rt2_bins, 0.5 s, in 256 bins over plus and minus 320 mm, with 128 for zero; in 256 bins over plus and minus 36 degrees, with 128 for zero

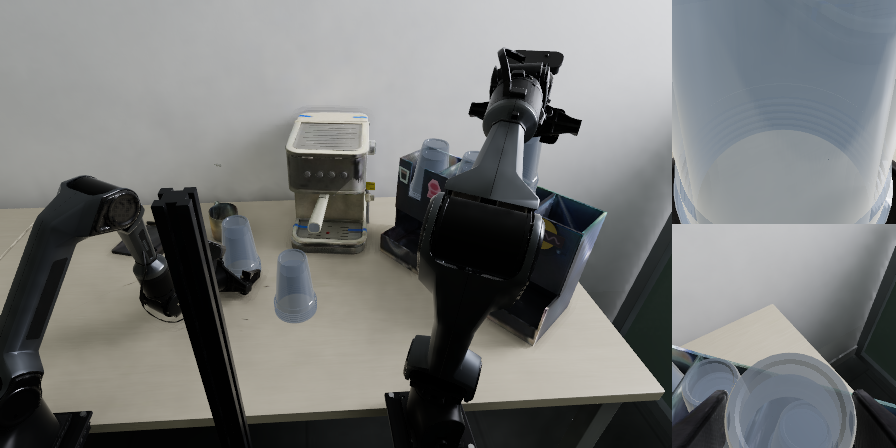R 309 -496 392, 70 -48 -53, -56 -83 0, 63. L 415 53 15, 80 -48 -36, -52 -85 0, 89. Camera -363 -133 664, 82 -5 -56, -6 -100 0

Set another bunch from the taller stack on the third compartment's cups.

0 130 125 127 129 129 126 197 128 128 128 128 128 128 131
